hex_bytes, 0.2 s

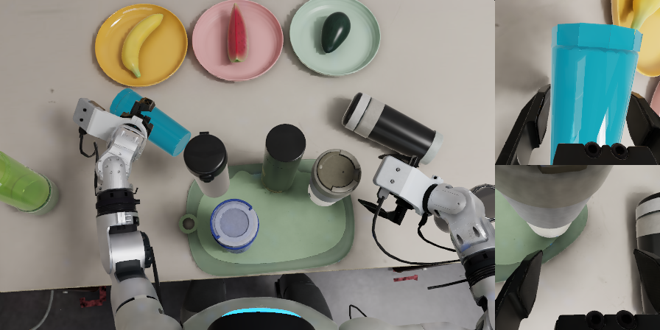R 228 840 206, -56 71 43, 44 -19 88, 82. L -214 906 356, -1 78 63, 48 -55 68, 64. Camera 939, 0 96 27, 100 0 0

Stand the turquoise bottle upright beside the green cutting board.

7FB99D8157915E77F300184B8607167F2810802B78
